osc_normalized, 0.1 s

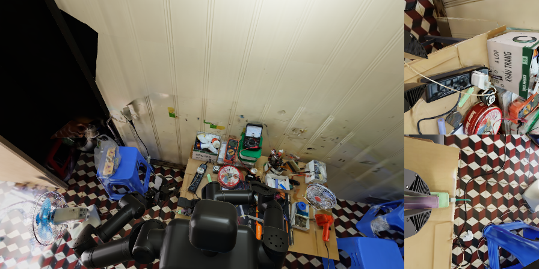R 243 140 47, 1 46 -89, 100 -1 1, 18. L 366 214 109, 59 -52 -62, -51 -83 22, 33. Camera -89 41 1435, 54 3 -84, 10 -99 3

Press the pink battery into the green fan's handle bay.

[0.002, -0.001, -0.010, 0.000, 0.000, 0.000, 1.00, 0.000, 0.000, 0.000, 0.000, 0.000, 0.000, 0.30]
